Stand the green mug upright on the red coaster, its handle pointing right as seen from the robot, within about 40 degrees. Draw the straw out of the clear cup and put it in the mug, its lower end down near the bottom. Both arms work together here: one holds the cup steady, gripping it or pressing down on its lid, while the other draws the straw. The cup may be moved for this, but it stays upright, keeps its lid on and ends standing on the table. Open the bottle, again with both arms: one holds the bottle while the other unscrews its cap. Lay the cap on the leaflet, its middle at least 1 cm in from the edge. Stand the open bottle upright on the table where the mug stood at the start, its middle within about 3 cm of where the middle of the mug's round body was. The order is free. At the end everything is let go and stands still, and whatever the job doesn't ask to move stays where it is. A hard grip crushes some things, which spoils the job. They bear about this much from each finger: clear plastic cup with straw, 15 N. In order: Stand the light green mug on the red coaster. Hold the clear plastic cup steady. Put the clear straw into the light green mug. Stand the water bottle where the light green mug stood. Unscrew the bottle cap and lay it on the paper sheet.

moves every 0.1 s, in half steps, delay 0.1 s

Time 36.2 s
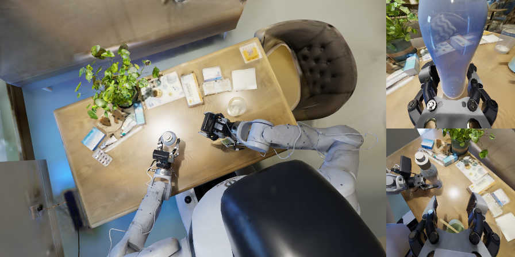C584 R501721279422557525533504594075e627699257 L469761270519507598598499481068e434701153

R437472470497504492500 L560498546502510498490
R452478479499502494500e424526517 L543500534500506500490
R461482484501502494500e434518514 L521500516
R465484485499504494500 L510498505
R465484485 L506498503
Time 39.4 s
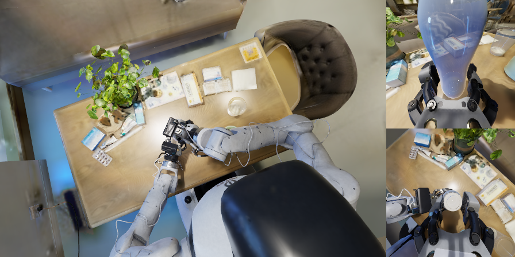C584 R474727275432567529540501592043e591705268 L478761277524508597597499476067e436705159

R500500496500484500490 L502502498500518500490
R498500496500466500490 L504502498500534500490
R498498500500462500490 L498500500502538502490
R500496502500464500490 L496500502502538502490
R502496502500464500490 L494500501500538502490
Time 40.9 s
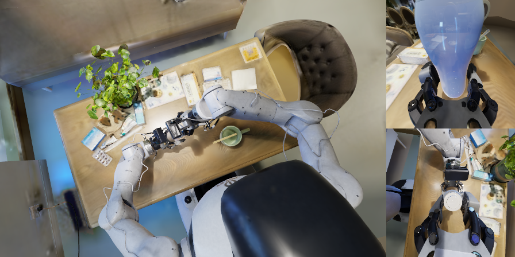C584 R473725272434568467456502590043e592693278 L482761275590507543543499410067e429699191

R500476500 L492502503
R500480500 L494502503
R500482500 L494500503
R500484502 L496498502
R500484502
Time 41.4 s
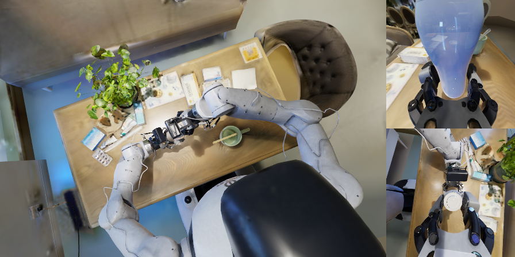C584 R474721272435568466456502590043e591692279 L481761275590507543543499410067e429699192

R500484502
R500486502
R498490502 Le493492505
R500494502 Le493492505
R500496502 L502504496
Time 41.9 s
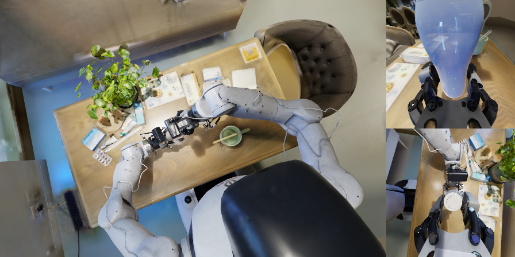C584 R473718272435568466456502590043e591691279 L481761275590507544544499410067e428699192

hold
hold
hold
hold
hold
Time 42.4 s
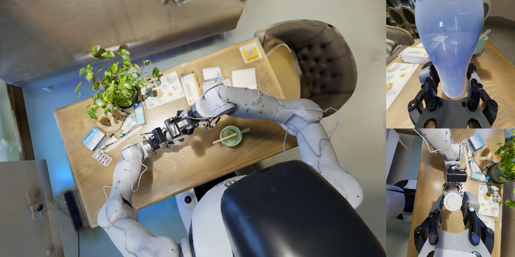C584 R473717272435568466456502590043e591691279 L481761275590507543544499410067e428698192

hold
hold
R505504531500510500490 L513498487500498500490
R510506559500520500490 L527498473500496500490
R515510576500524500490 L534498459500496500490
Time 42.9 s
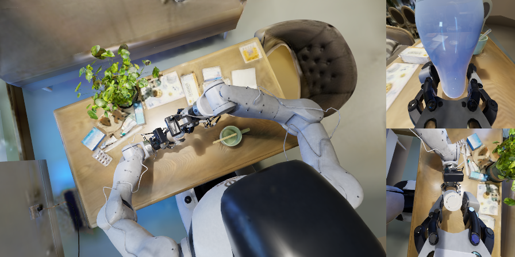C584 R474717276433568469460501592043e592691279 L483761274589508545545499411067e427698190

R510508543500514500490 L521498474
R502520540500516500490 L521496474
R497530552500522500490 L527498471500496500490
R500538558500526500490 L534500463500496498490
R495544552500526500490 L534500461500496498490
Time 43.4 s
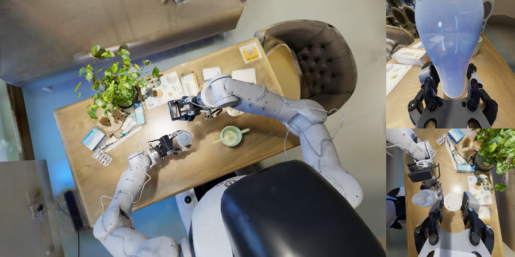C584 R475722290428567483477501597043e594692278 L490761267588508547547500412067e425698182

R489552547498526498490 L532502463
R486554543498524500490e482528480 L532502463498496500490
R484556541500524500490e480530478 L527510469
R482560538498526500490 L523518472500496498490
R480560536498526500490 L521524474
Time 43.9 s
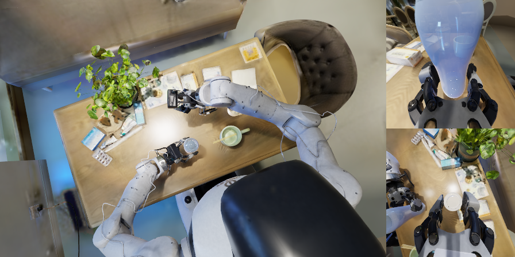C584 R472734304426567501501500600043e592697275 L497762259586507551551500414067e425698175

R478562536498526500490 L516518479
R477562534498524500490 L507508491
R477560530498524498490
R477562530498526498490
R473564527500526500490
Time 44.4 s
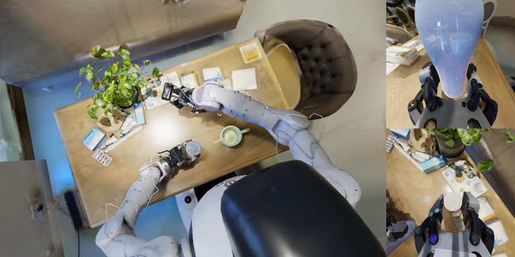C584 R467748315428567518525501597043e584701271 L499764256586507551551499414067e427700174

R478558522500524500490
R478560518498526500490
R476564522498528500490
R481554512498522498490
R483550508500522498490e449508469
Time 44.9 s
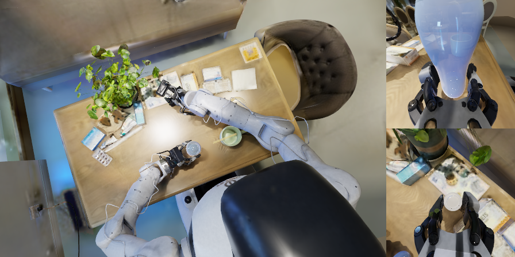C584 R461762322435567534548501588043e572704266 L499765256586507551551499414067e427700174

R483548508500522500490
R486550501496520500490
R494528501498510500490
R494522499500504500490
R494522503502504500490
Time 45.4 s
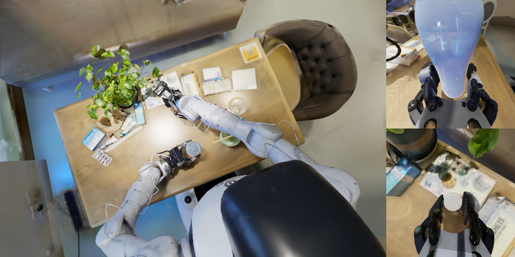C584 R458772325441568544560502580043e561704260 L499765256586507551551499414067e427700174

R494522501500504498490
R496516502
R494512501500502500490
R496512502
R494512499500502500490
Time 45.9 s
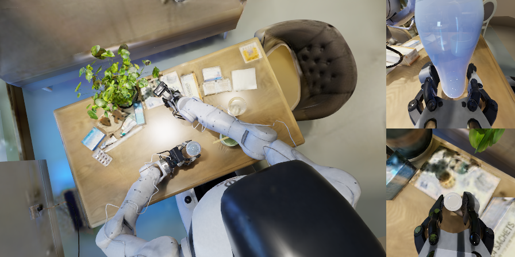C584 R457777325442568545563501578043e556702259 L499765256586507551551499414067e427700174

R496512500
R494510499500502500490
R496506500
hold
hold
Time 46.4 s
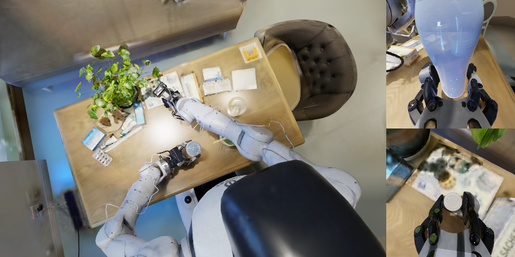C584 R457779326443568547564501577043e552700258 L499765256586507551551499414067e427700174

hold
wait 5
R500500500500500500522 L500500500500500500540
R500500500500500500522 L500500500500500500540
R500500500500500500518 L500500500500500500534
L500500500500500500514
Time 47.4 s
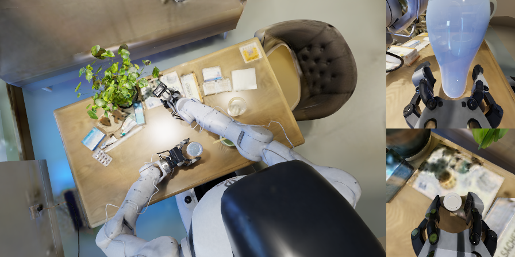C584 R457779326443568546564501577062e552700258 L499765256586507551551499414098e427700174

hold
hold
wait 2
R513458491 L468474481
R526418480 L435450461
R529396473 L414442451
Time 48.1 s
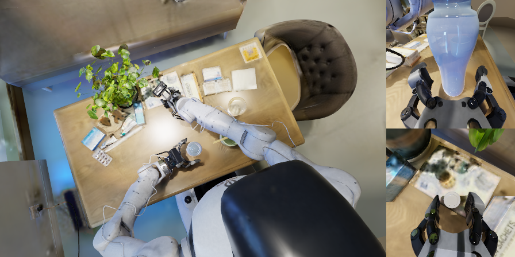C584 R458774325444569547565501576063e557703259 L496761254586506551551499414106e424697172

R527398469 L421440450
R516440481 L453466469
R505480494 L485492490
R504504496
R504504498
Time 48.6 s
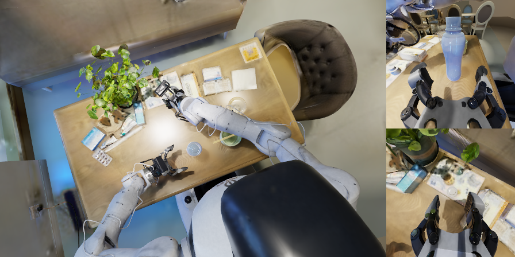C584 R462758321443568546564501577063e571707262 L483752247586507551551500414106e416686164

R504504498
R504504498
hold
hold
hold
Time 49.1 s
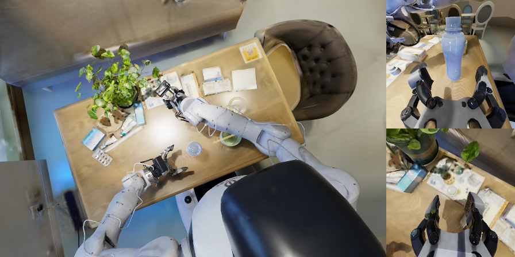C584 R463758321443568546564501577063e571707261 L483752247586507551551500414106e416686164

hold
hold
hold
hold
hold
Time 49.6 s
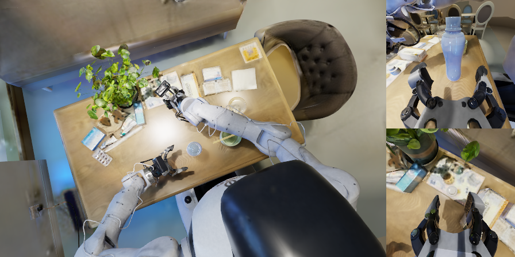C584 R463758320443568546564501577063e571707261 L483752247586507551551500414106e416686164

hold
hold
hold
hold
hold
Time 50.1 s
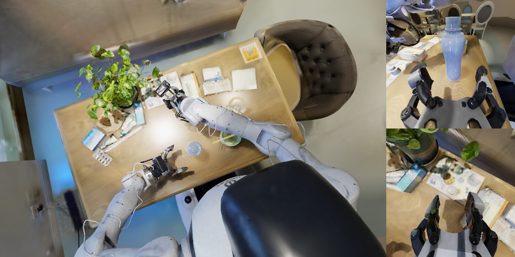C584 R463758320443568546564501577063e571707261 L483752247586507551551499414106e416686164

done
